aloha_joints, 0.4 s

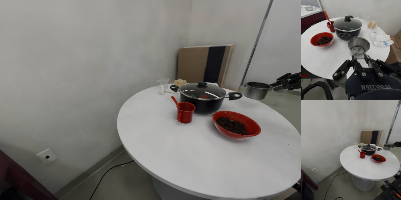R joints -43 38 -19 -104 68 104 35, 459 -407 132, 61 54 -58, 69 -73 4, 36. Camera 245 356 370, 82 -32 -47, -40 -92 -7
[-0.758, 0.658, -0.325, -1.807, 1.179, 1.808, 0.614, 0.41]

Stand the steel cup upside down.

[-0.725, 0.587, -0.310, -1.861, 1.164, 1.935, 0.289, 0.00]
